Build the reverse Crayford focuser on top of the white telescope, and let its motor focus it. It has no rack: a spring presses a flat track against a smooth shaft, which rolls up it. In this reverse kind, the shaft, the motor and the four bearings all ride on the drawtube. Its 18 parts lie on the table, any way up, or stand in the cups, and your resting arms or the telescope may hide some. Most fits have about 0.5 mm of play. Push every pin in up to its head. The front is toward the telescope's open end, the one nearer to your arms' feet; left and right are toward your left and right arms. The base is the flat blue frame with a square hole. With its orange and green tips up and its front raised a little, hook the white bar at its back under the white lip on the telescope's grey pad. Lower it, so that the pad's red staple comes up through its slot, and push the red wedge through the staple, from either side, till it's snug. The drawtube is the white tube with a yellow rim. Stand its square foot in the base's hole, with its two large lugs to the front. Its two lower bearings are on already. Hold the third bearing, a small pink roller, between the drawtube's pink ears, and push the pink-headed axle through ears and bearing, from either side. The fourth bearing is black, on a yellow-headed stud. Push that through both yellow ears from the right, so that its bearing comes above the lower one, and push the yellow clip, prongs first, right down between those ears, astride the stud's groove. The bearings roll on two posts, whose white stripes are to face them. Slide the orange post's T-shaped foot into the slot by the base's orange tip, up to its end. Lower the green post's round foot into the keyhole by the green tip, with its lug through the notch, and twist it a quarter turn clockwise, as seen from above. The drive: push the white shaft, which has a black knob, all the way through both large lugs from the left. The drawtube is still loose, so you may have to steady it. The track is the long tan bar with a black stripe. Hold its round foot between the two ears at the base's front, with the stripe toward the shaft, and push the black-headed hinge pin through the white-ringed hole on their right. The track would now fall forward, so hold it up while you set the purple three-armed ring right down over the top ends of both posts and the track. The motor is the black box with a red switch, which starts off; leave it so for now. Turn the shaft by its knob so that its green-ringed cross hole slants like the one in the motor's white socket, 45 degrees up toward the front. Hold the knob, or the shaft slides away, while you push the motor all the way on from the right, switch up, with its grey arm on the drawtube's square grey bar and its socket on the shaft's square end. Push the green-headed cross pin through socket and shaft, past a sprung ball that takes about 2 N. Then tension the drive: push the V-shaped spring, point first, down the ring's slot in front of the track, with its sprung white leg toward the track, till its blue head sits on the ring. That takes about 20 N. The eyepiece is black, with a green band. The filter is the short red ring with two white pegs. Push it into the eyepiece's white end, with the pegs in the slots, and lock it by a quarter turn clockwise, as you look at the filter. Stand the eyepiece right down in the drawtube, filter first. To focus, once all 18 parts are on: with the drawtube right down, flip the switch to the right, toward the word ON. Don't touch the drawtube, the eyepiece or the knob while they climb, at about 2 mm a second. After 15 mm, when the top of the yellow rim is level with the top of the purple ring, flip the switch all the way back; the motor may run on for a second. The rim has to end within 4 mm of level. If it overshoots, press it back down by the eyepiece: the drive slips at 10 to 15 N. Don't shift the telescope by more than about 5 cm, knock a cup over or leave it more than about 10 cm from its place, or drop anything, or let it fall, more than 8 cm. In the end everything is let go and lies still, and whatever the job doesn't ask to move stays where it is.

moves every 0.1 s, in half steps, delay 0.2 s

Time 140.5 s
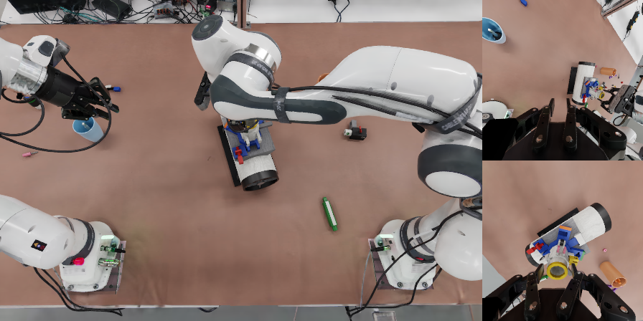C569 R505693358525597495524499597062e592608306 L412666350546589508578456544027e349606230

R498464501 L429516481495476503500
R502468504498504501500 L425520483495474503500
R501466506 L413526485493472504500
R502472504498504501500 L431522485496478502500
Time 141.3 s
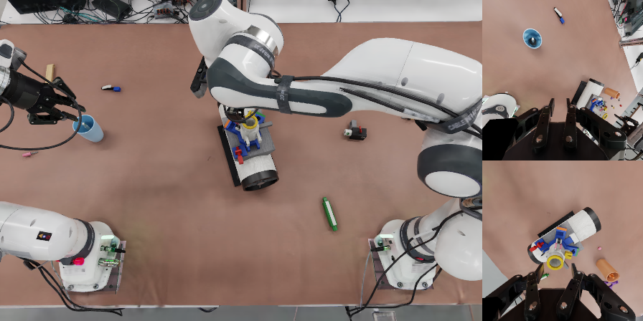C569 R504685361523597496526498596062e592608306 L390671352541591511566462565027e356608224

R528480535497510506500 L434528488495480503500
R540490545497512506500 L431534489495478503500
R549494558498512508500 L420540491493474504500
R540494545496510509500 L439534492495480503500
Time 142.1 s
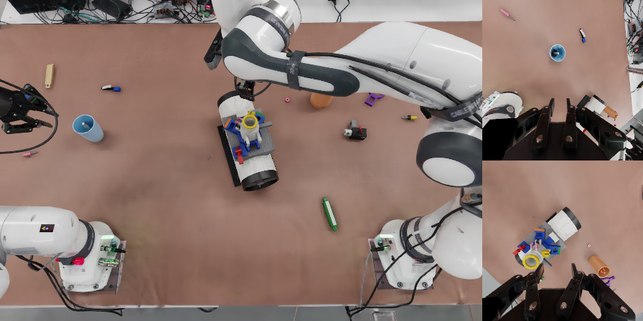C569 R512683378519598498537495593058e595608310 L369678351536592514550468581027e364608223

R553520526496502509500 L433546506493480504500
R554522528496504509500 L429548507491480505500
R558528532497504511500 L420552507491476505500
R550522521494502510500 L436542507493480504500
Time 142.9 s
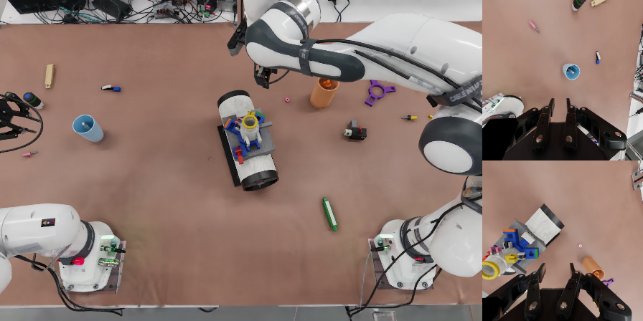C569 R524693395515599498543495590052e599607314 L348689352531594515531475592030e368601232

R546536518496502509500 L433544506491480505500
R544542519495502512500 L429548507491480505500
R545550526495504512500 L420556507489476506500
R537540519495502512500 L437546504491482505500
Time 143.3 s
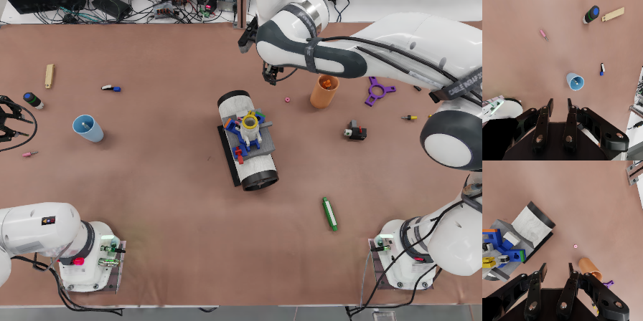C569 R531700402513599499546495588049e601607316 L337696353527595515521479596032e367596240

R536546521496502509494 L435550505491482505500
R535554522497502511494 L431552507489480506500
R535564527497504511494 L422558508489476506500
R530552518497502511500 L439548505491480505500
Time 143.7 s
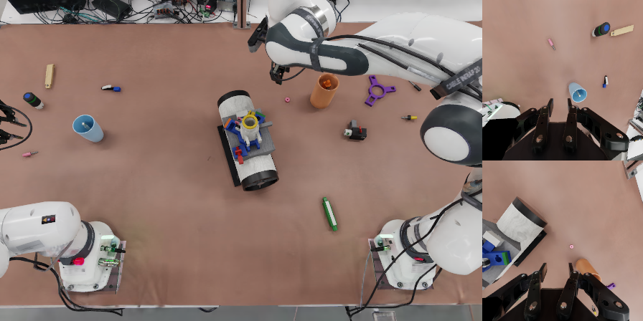C569 R536706407511599499548495587046e602608318 L329702354525596514512483598032e366593247

R530558518496504509500 L439552505491480505500
R527562517497504511500 L438556508491478505500
R529570521497504511500 L432562509491474505500
R524556515497502511500 L447550508494480501500
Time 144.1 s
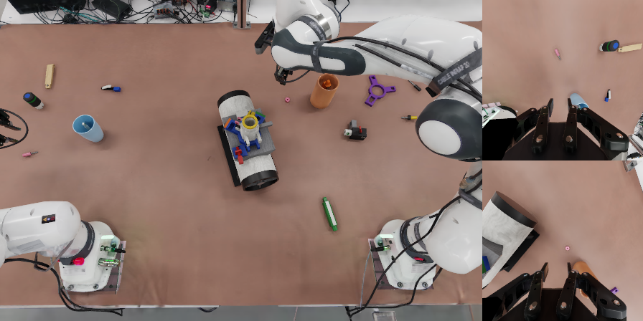C569 R541716413509600500551495586043e602610321 L318710355520597512501488599032e364590259

R522562511497502511500 L448556510494478501500
R521566509497504511500 L446560513494476501500
R521576509497504511500 L440568514494472501500
R518560504497504511500 L454556511496478500500
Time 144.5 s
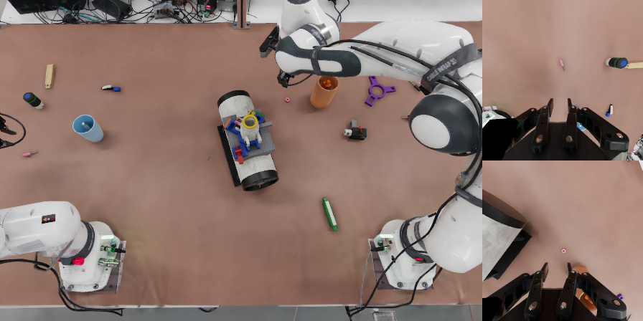C569 R544726417507600501554496584043e602613324 L309718355517598510491492599032e361589270

R515564503497504511500 L451562510494478501500
R514568501498504510500 L450566513494476501500
R514574501498504510500 L449570514494474501500
R512562498498504510500 L456562512494480501500
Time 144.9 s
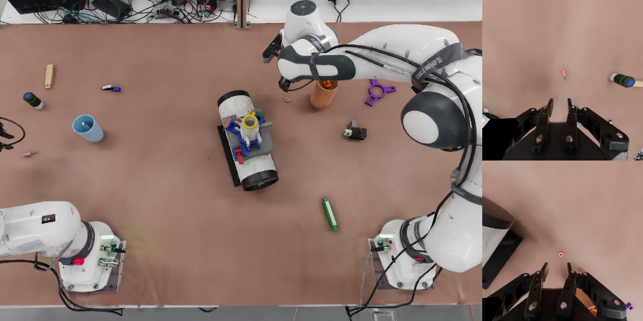C569 R546737419505600501556496583043e601617328 L302726355515599508479495598032e358590282

R510538497498502508500 L460558510495482503500
R506514494498502508500 L467552511496486502500
R505496493497500506500 L472544511499486503500
R502490492497500506500 L478538510499490503500
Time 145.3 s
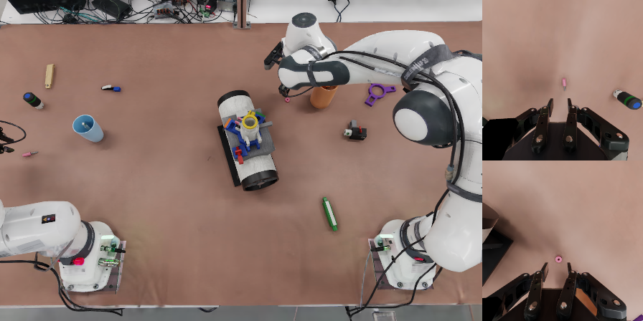C569 R547746420504600501557497582043e600620330 L296734356514599506469499595032e356592293

R504488491497500506500 L481532508499492503500
R504488491497500506500 L487526509501492502500
R505488493497500506500 L490522510503494501500
R505490493 L491522509503494501500
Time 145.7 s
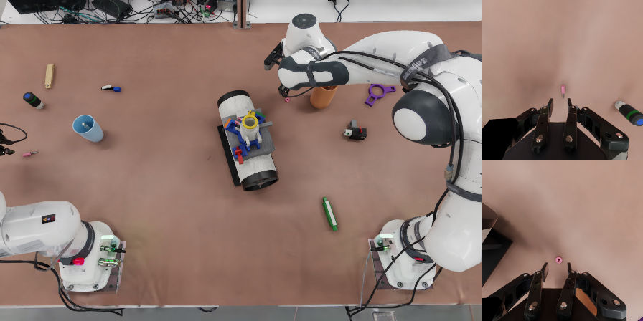C569 R547746420503600501557497582043e600620331 L292740356512599504464501593032e354594301

R504492491 L492522506502494499500
R503496489 L492522506502494499500
R501498488 L494518506
R499500494 L496512505
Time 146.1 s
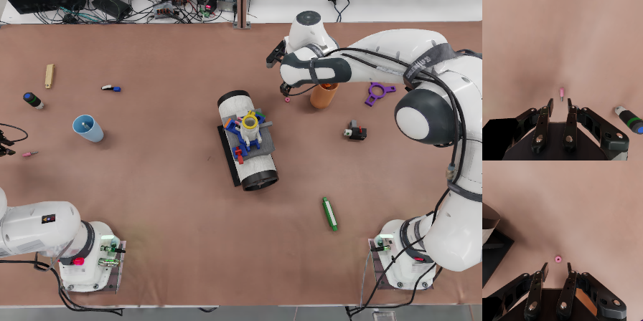C569 R548745420501600500558499582043e601620331 L291742357512599503461502592032e354596305

L497508504
L499504503
L499502503
hold
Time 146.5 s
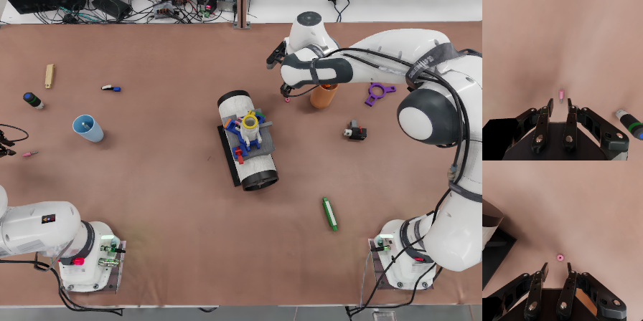C569 R548744418501600500557500582043e601619330 L290744357511599502460502591032e353597307

hold
hold
hold
hold
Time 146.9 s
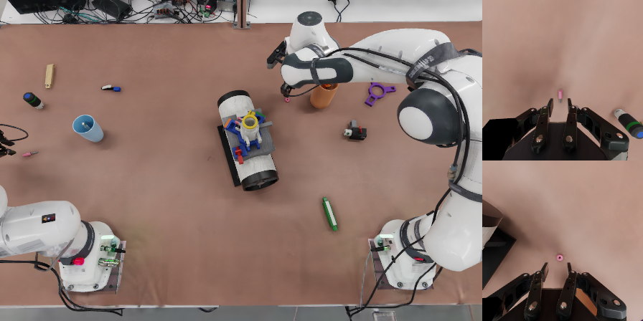C569 R548744419501600500558500582043e602619330 L290744358512599504459501591032e353597307

L504502498
L504502498
L504502498
hold
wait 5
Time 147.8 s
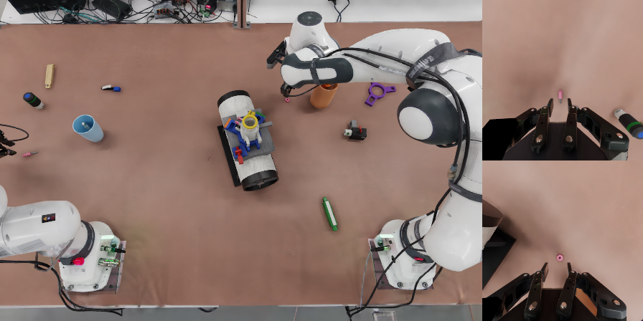C569 R548744419501600500558500582043e601619330 L290744357512599504459501591032e353597307

R498524501500508500500 L504522500501504502500
R499542503503514501500 L506540499
R499554503503518501500 L507554496498506501500
R503552501502518499500 L502554492496506500500
R504546498501514497500 L497548495496504500500
R504536500501512497500 L495538498
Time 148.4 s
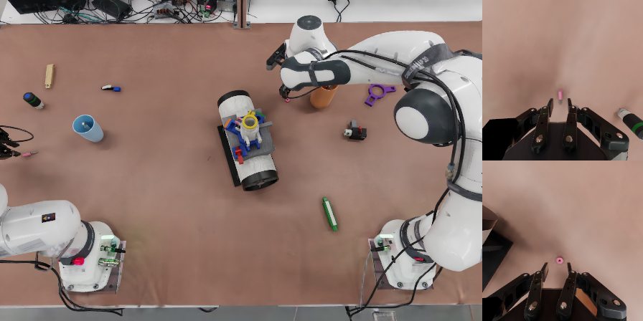C569 R547750419499600500562500579043e601621331 L292750357512599505462500592032e352599310

R503528501501510497500 L493530504
R501522502502508499500 L492524506
R500520504502506499500 L491520509
R500520504502506499500 L491520509
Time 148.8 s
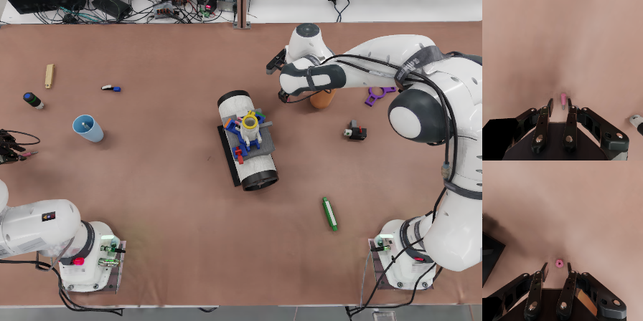C569 R548755418499600500564501577043e600624333 L293755356512599504462501593032e351601315

R502522504 L491520509
R502520504 L491518509
R502514504 L489512508
R502508504 L489508508
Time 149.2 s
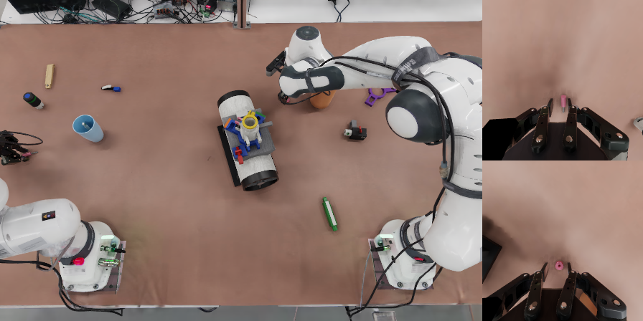C569 R548758418499600500564501577043e599625334 L293758356512599504462501593032e350603316

R500504504 L489504508
R500502504 L489502508
R500502504 L490500507
R499502503 L490500507
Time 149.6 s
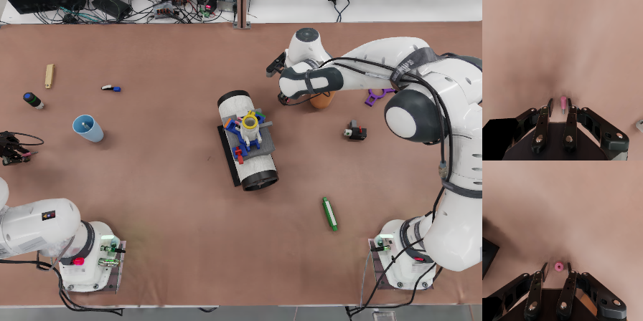C569 R548759418499600500565501576043e599625334 L293759356511599504462501593032e350603317

L492502506
L496502505
hold
hold
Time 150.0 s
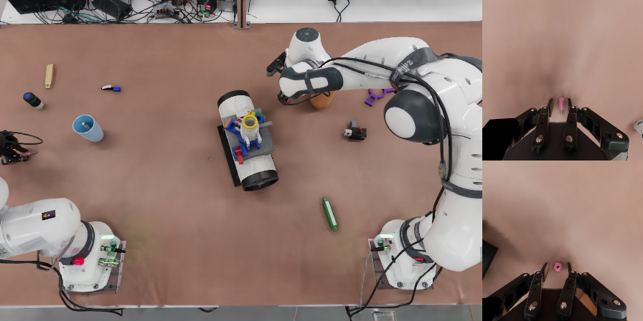C569 R548759419499600501566500575043e599625334 L291759357511599504462500593032e350604318

hold
L504498500
L504498500
hold
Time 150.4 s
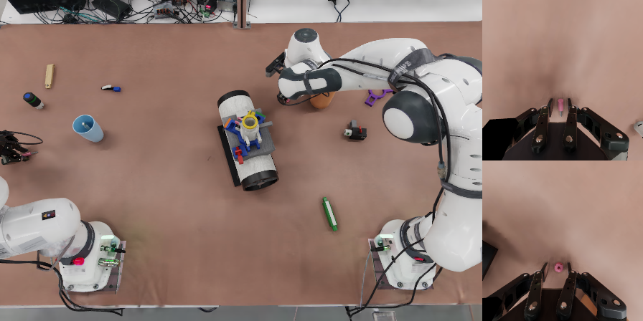C569 R547759419500600501566500575043e598626334 L291759357511599504463501593032e349604318

hold
hold
R500500500499500498460 L500498500500502500468
R500500500499500498460 L500498500500502500468
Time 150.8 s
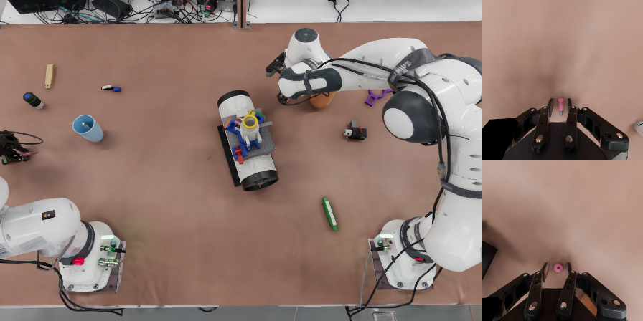C569 R548759419500600501566500575043e598626334 L292759357512599504463501593032e349604318

R500500500499500498460 L500498500500502500468
R502500499499500498473 L500498500500500500483
R502500499499500498481 L500498500500500500489
R502500499499500498481 L500498500500500500489
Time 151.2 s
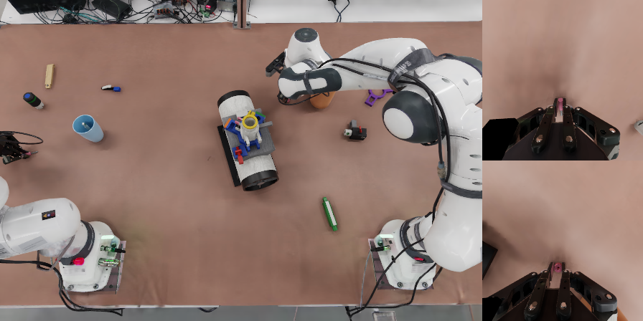C569 R547759419500600501566500575019e598626334 L292759357512599504463501593011e349604318

R502500499500500500481 L500498500500500500489
hold
hold
hold
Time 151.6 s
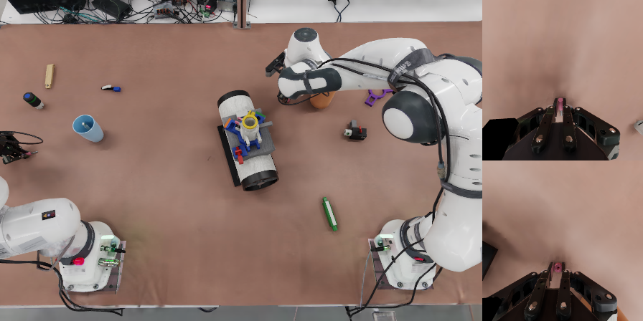C569 R548759419500600500566500575019e598625334 L292759357512599504463501593011e350604318

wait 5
R499466498 L503466501
R499434498 L507434501
R495388496 L528396505
R495350491 L551366511
R496326484 L590362515504504498490
R495320478 L619370515506506494490
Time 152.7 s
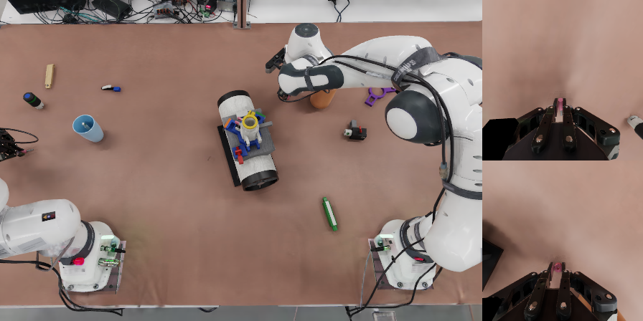C569 R547752420499600501566500575019e599623332 L291752358511599502464502593011e352601313

R496340475 L626398512509510491490
R496366475500500496490 L620422508510514490490
R498388479 L609440505509516491490
R499426485 L580460500506512494490
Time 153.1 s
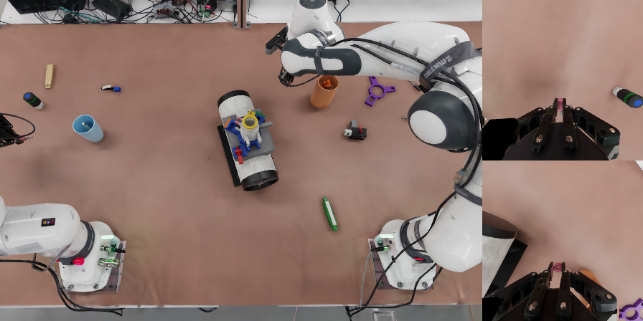C569 R544727419498600501566501575019e603613325 L304734362514599504468501595011e357592295

R497428486503498494490 L578464506506514494490
R495422487503498494490 L583464510505518493490
R491408482505498493490 L593462513507522492490
R493420483504500495490 L576468511506518494490
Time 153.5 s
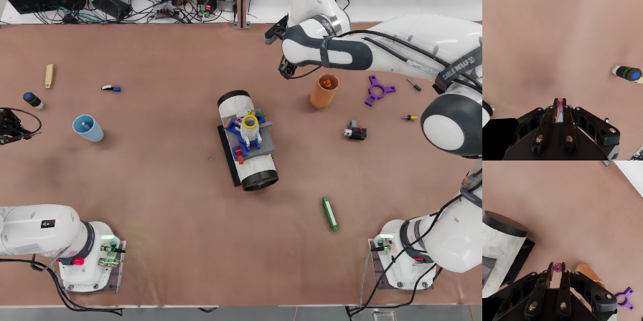C569 R543715417499600501566499575019e605608320 L315727364520598506475499597011e359590284

R492414481506500494490 L578468510508520494490
R491410480507498492490 L582468508510524490490
R489404479507498492490 L592464512512528489490
R490420481505498493490 L576470511510522490490
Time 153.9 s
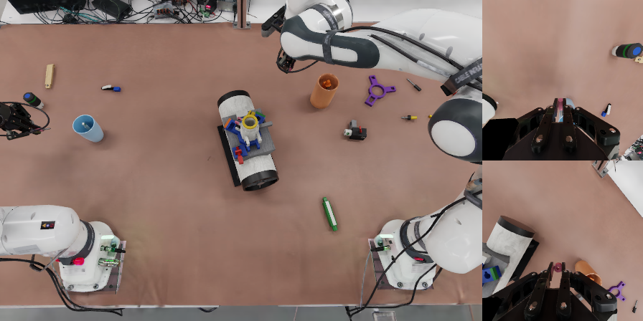C569 R540704415501600504566496575019e606606317 L326723366525597506484498599011e360589279

R487418480509498491490 L583470515512522489490
R486418478510498490490 L588472516513522486490
R481410476514498488490 L598470518514526483490
R486424478511498492490 L581476516511520487490
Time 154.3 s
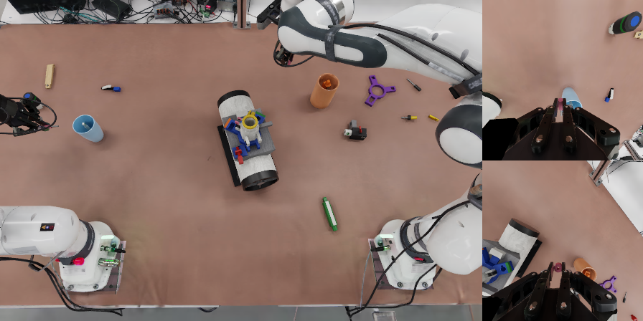C569 R537693413504600507565492575019e606604313 L336719367530595506497495600011e360589275

R482422475512498489490 L583476515511520487490
R481418474516498487490 L585476515513522486490
R476412472519498485490 L594472515514526483490
R480428475514498488490 L577478513511520487490
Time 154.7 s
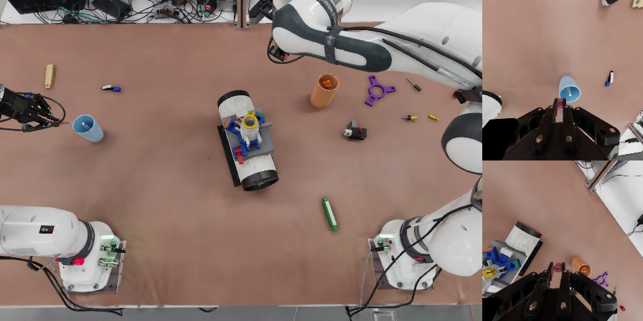C569 R533682410508599514564484575019e606602310 L346716370537593506508491599011e361589274

R476426472516498487490 L579476512511522487490
R476424472521498484490 L583476515513524486490
R470418469525498482490 L591474517514526483490
R460416460527496479490 L599472520514530483490
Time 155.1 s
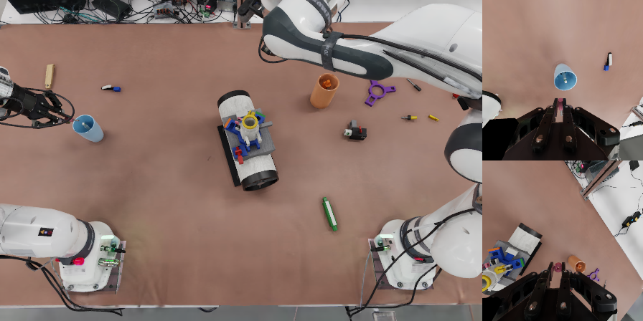C569 R529672406514596522562474574019e604601307 L357714371544590505519486597011e360589273

R456414456529496478490 L603470522513532482490
R459424461528496480490 L594472522514530483490
R457432462530496479490 L595474524514530483490
R456438465531496477490 L595478524514530483490
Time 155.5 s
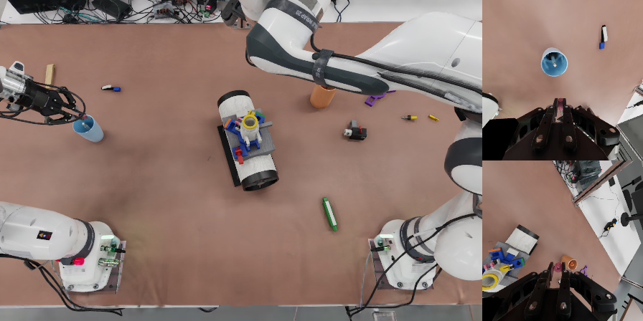C569 R521659400524589538556455569019e601601302 L372710373553585502534476591011e360589274

R459448470529496478490 L587484522510528485490
R453456471529496478490 L587488523510530485490
R449460473531498477490 L589492527510532485490
R454468477530498479490 L581498529507530487490
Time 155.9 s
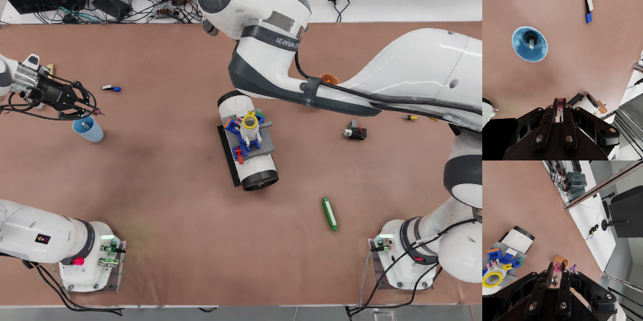C569 R516652394531581550550441564019e598602299 L384706375560580500544467584011e361589275

R449472473530498479490 L584502530507530487490
R450474470531498477490 L589504530509532486490
R456476474529498478490 L581506529508530489490
R453482471530498479490 L586506529508530489490
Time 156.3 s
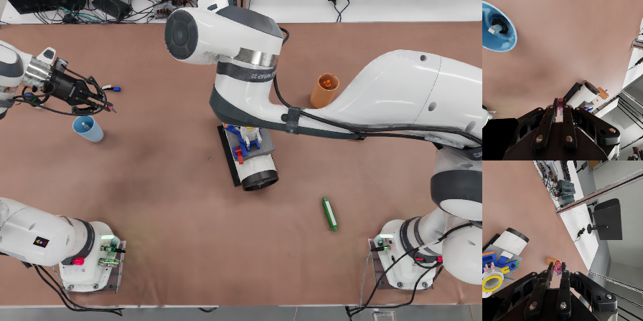C569 R510647390538568562542427554019e591604296 L396703376566575494553459574011e362589280

R452486469532496479490 L590506529510532488490
R456488474530498479490 L582506526508528489490
R457496471532498479490 L587508526510530488490
R456500469532498476490 L589506527509532486490
